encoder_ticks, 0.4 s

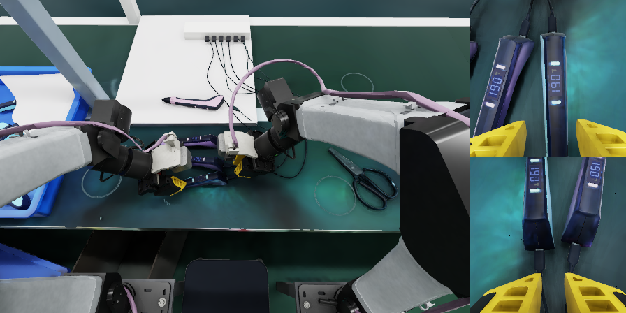R joints 22 106 63 -36 -36 -73, 287 -7 48, -9 60 -79, 99 15 0, 17. L joints 1 89 44 -39 39 78, 257 131 59, 10 -63 -77, -98 -17 2, 37. Camera 53 -3 563, 45 1 -89, 1 -100 0
2302,3256,2763,1639,1636,1223,17,2055,3059,2551,1609,2495,2938,37

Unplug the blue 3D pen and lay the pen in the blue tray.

2309,3238,2748,1631,1613,1225,17,2055,3059,2551,1609,2495,2938,37
